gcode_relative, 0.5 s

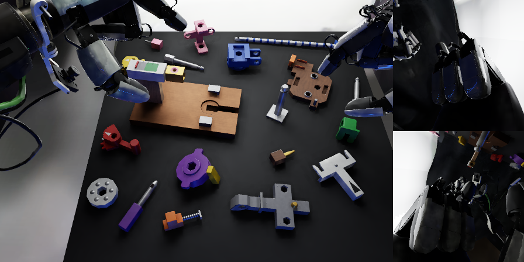R 431 -157 121, -26 86 -44, -80 -45 -40, 45, tips 40 107 68, 42 36 75, 23 74 5, 38 72 -9, 49 71 -26. L 473 93 152, -35 -87 -35, 86 -44 25, 94, tips 27 -133 76, 28 -11 81, 17 -76 7, 31 -76 -4, 42 -80 -24. Camera 138 46 463, 56 0 -83, -4 -100 -3

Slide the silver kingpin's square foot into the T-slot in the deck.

T1 G91 G1 X9.4 Y15.3 Z-4.9 A-14.2 B-10.1 C9.8 S28.6
T1 M100 (thumb) 0.5 -6.6 -1.1
T1 M100 (index) 0.4 6.5 -1.6
